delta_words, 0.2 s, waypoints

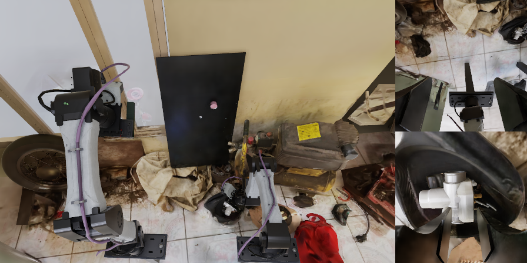R 202 1295 392, -44 85 28, 48 -4 88, 35. L -247 600 394, 3 88 48, 100 -1 -5, 87. Camera 1379, 0 83 56, 100 0 0

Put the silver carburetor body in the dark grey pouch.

R up 41 away 17 tipaway 0 close 1 L right 0 tipaway 0
